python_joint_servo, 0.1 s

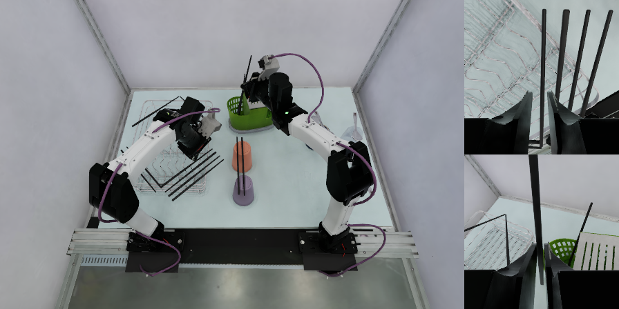R joints 28 104 83 15 -4 16, 492 -16 291, 84 53 -10, 49 -83 -28, 7. L joints -26 89 79 -63 3 18, 275 170 160, 23 -19 -95, -71 -70 -4, 17. Camera -188 7 960, 50 3 -86, 1 -100 -2
right.servo_j([0.492, 1.814, 1.457, 0.255, -0.072, 0.280])
right.gripper.move(0.007)
left.servo_j([-0.462, 1.548, 1.372, -1.091, 0.056, 0.322])
left.gripper.move(0.017)

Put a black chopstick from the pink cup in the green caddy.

right.servo_j([0.501, 1.887, 1.507, 0.389, -0.075, 0.113])
right.gripper.move(0.000)
left.servo_j([-0.472, 1.552, 1.397, -1.142, 0.042, 0.334])
left.gripper.move(0.015)
